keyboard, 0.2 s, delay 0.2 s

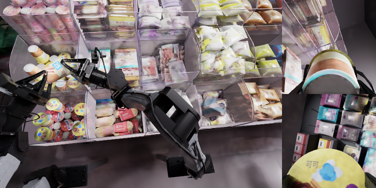R -247 395 274, -92 -34 22, -29 93 21, 66. L -304 387 224, 40 -4 92, 27 -95 -15, 45. Camera 705, 4 92 40, 100 -4 0

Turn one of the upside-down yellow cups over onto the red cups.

R> x14 L> r1 w1 z25
